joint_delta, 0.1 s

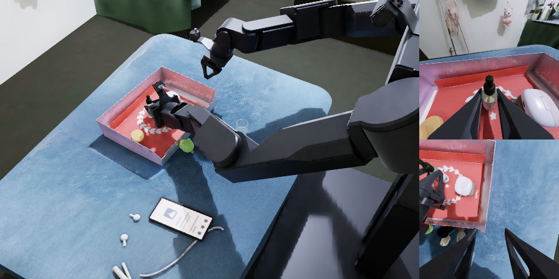R joints -54 26 66 -85 -55 -50 74, 542 -154 129, 34 2 -94, 2 -100 -1, 51. L joints 49 0 -70 36 58 20 4, 675 5 50, 91 -24 -33, -26 -97 -1, 26. Camera 75 741 928, 31 -59 -74, -88 -47 0

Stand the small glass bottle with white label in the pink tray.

R500500500500500500500499 L500501500499500500500489
